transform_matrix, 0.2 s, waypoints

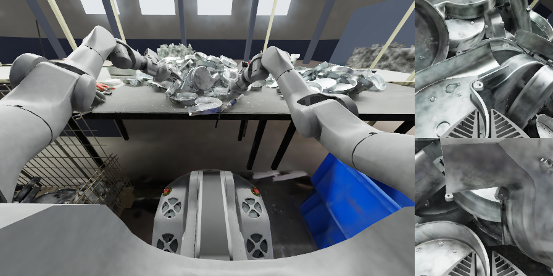R 624 -127 24, 82 19 -54, 14 -98 -12, 15. L 601 195 101, 75 -51 -43, -22 -80 56, 12. Base. Camera -240 24 277, 81 0 -59, 0 -100 1
right matrix: 0.551 0.145 0.822 0.624 -0.025 -0.982 0.189 -0.127 0.834 -0.125 -0.537 0.024; gripper: 0.015
left matrix: 0.628 -0.220 0.746 0.601 0.322 -0.800 -0.506 0.195 0.708 0.558 -0.432 0.101; gripper: 0.012
base: 0.000 0.000 0.000

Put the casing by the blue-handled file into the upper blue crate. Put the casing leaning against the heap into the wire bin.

right matrix: 0.554 0.144 0.820 0.622 -0.028 -0.981 0.191 -0.127 0.832 -0.129 -0.540 0.024; gripper: 0.000
left matrix: 0.632 -0.211 0.746 0.601 0.322 -0.803 -0.501 0.195 0.705 0.557 -0.440 0.105; gripper: 0.000
